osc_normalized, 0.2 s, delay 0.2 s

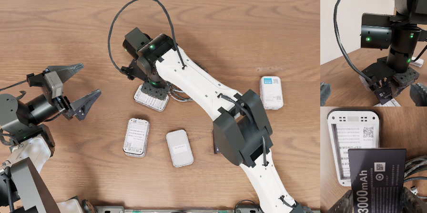R 367 51 72, 9 -3 -100, 91 -40 10, 47. L 321 226 228, 57 -82 0, -82 -57 3, 75. Camera 26 38 890, 33 2 -95, 0 -100 -2

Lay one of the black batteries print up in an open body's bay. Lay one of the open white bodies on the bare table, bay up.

[0.000, 0.000, 0.002, -0.005, 0.005, 0.000, 0.24, 0.000, 0.000, -0.002, 0.003, -0.004, 0.000, -0.57]
